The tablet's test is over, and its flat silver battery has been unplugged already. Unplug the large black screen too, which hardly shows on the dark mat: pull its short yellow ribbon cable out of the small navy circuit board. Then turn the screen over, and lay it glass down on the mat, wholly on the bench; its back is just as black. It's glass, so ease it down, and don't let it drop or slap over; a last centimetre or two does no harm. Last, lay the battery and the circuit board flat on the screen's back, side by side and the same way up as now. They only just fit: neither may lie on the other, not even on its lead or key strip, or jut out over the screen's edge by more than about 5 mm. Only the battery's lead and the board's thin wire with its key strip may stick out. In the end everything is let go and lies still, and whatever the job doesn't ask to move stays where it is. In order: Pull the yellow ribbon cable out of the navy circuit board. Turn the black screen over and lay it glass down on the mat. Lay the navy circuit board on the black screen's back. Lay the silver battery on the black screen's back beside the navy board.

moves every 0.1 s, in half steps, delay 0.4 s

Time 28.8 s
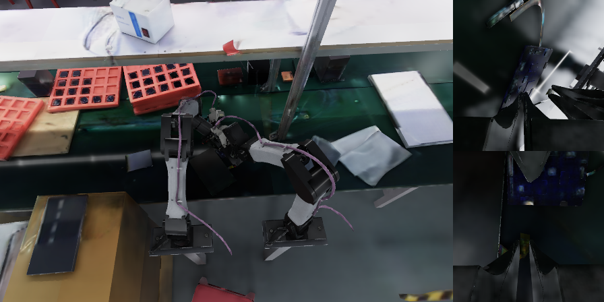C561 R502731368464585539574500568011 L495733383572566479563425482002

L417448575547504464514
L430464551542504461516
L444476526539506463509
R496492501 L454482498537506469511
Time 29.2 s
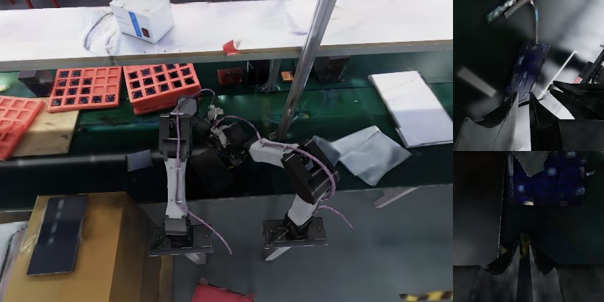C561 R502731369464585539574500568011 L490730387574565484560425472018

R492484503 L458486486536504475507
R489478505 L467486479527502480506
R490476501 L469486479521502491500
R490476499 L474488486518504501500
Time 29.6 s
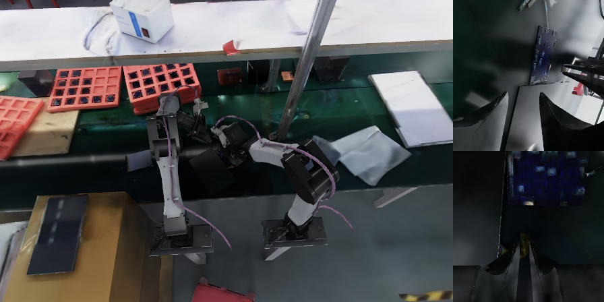C561 R502730369464584539574500568011 L478729391585551492544420460037

R488474500 L475490488513504506500
R488474500 L477490493509504509500
R488474500 L477490493507504511500
R488478498 L479490493507504511500
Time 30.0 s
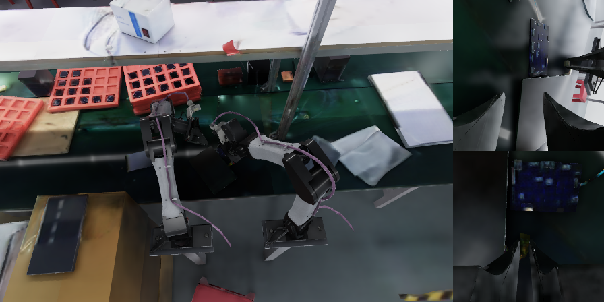C561 R501726371464584539574500568011 L477729389591542497536418455041

R488480498 L479490493507504511500
R491488495 L479490493507502509500
R493496493 L484492498505502507500
R495502489 L492492501
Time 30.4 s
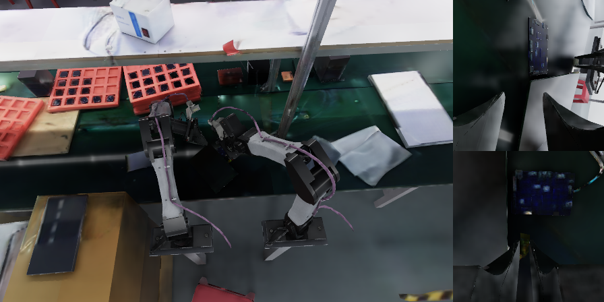C561 R499722372464584539574500568011 L477729389591542497536419454041

R496504487 L501492504
R496504487 L503492506
R496504487 L503492506
R495504489 L503492506
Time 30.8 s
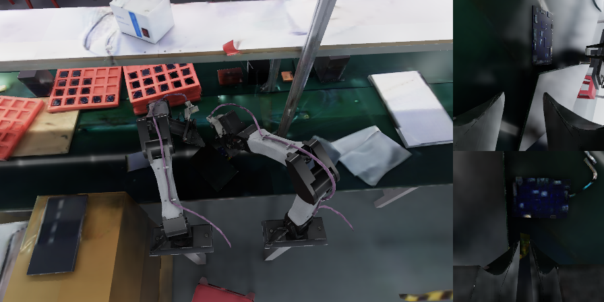C561 R499720373463584540574500568011 L474729387588547496539422452041

R497502494 L503492506
R499502496 L503492506
L503492506
L503492505
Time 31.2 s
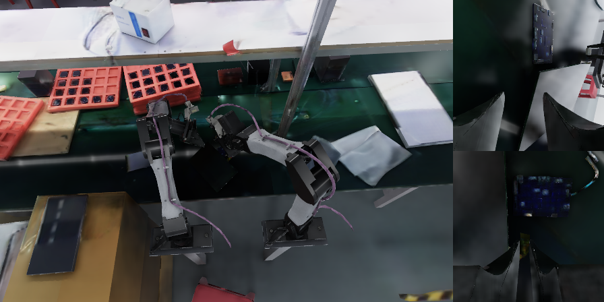C561 R498720372464584539573500568011 L473729387588547495539422451041

L503492505
L505492505
L503494505
L504494503
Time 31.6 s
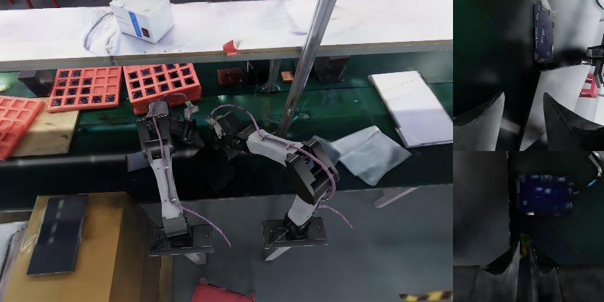C561 R498720372464585539574500567011 L473729387588548495539422451042

L504496501
L504496503
L504496501
hold
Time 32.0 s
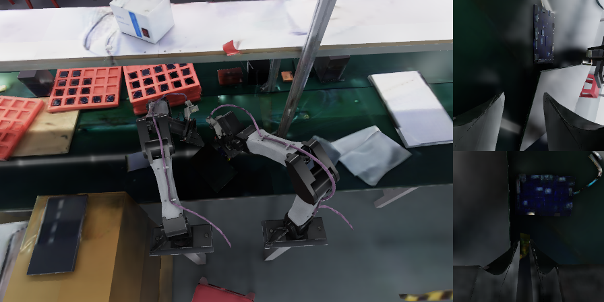C561 R498720372464585539574500567011 L473728388588548496539422451042

hold
hold
hold
L503504492496500501500
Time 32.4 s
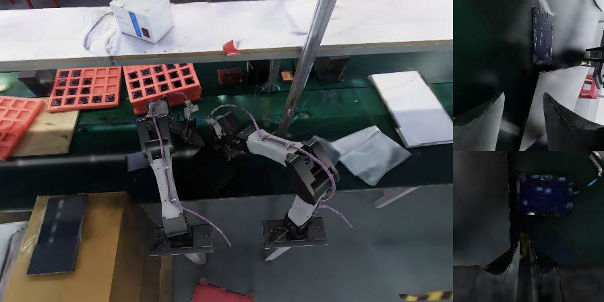C561 R498720372464585539574500567011 L474728388588546496539422451042

L506508485494500501500
L509512477492502503505
L512516471487502504505
L516516470487502504500
L521516467489504505500
L523512463491504505500
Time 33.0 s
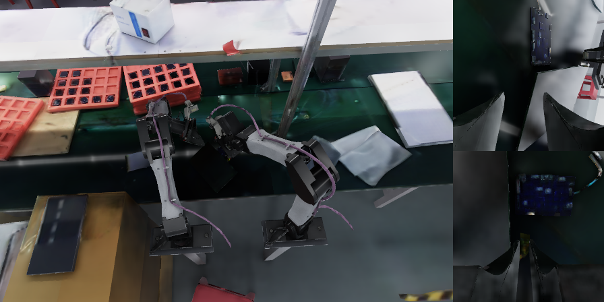C561 R498720372464585539574500567011 L474728387589546496539421452045

L526512461491504505500
L523512465491502505500
L519512468493502505500
L513500478494502503500
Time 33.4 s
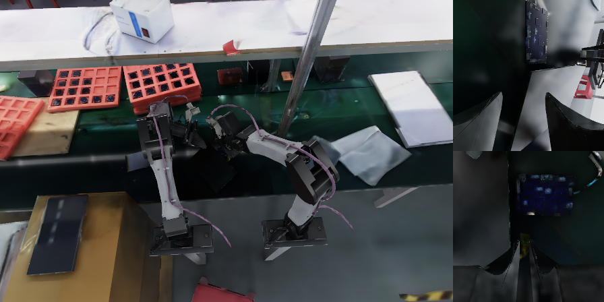C561 R498720372464585539574500567011 L477728383589546495539420453046

L508490485494502503500
L507478491494502503500
L509466491494502503500
L511454493497502504487
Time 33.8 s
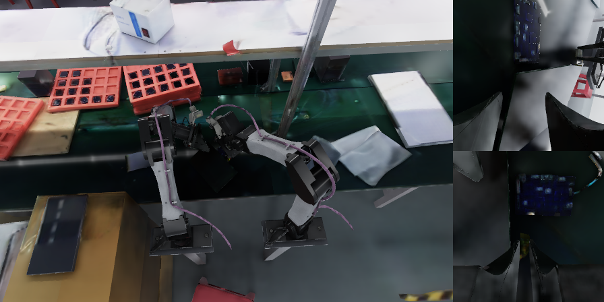C561 R498720372464585539574500567011 L479728380588547494539421454046

L513446494499502504487
R500498500502498500490 L516440488499502504482
R500496498504498503490 L520442485498502502489
R501494494507500505490 L521444479498502502483
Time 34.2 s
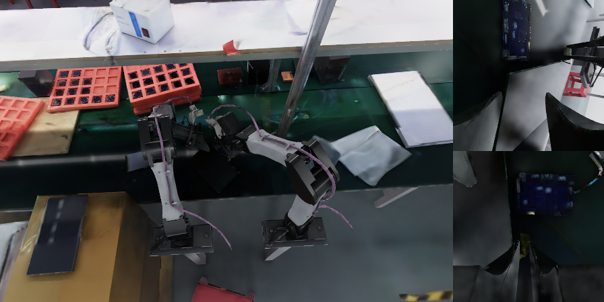C561 R498720372464585539574500567011 L479723379588547494539420456041

R503492492509500507490 L523448477498502502488
R508494485509500507490 L519468480496502501489
R511500479507500507490 L514490484494500499495
R511506477507500507490 L508506487492500499491
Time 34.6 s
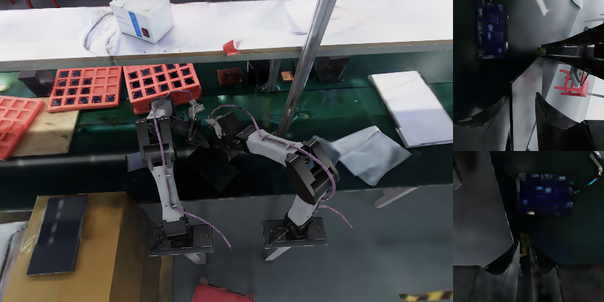C561 R498720372463584540574500567011 L481713377588548494540421454019

R512508475505500507490 L508512487490500499494
R511510477503500505490 L508510489492500499500
R511514479503500505490 L506512489
R511516481 L506512489
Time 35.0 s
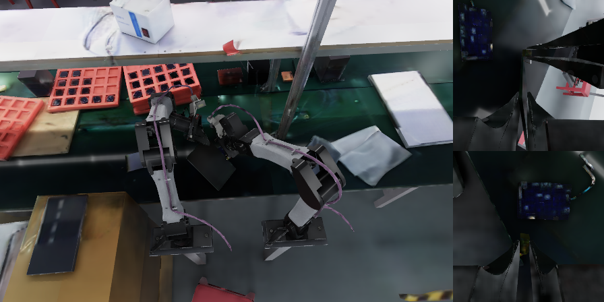C561 R498716372458578546573500568011 L482707376587549495541422453004

R510518483 L505510491
R510516487 L505508495
R510516489 L505508497
R508516489 L503508496
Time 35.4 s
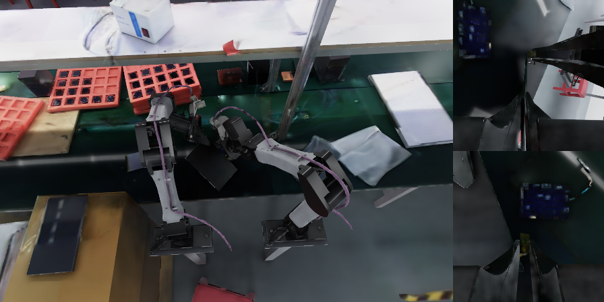C561 R498715370455575549573499568011 L483708375588548494541420455003

R507514491 L503506496
R507514493 L502506498
R505512493 L502504498
R505512495 L502504498
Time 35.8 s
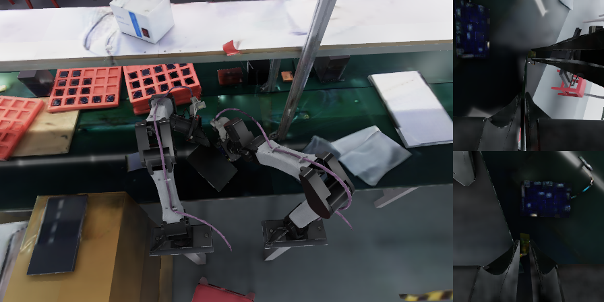C561 R498715370455574550573499568011 L483708375588548494540420456003

R505512495 L500504498
R503510494 L500504498
R503510494 L500504498
R503510496 L500504498
